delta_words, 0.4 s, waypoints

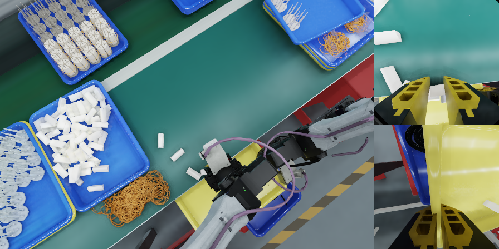R 262 825 78, -19 98 -8, -79 -20 -58, 4. L 93 729 54, -17 87 47, 84 -12 52, 25. Camera 744, 1 97 23, 100 -1 0

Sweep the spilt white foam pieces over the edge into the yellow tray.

R right 7 near 4 tipnear 2 tipright 1 close 4 L right 24 up 34 near 51 tipnear 3 close 1
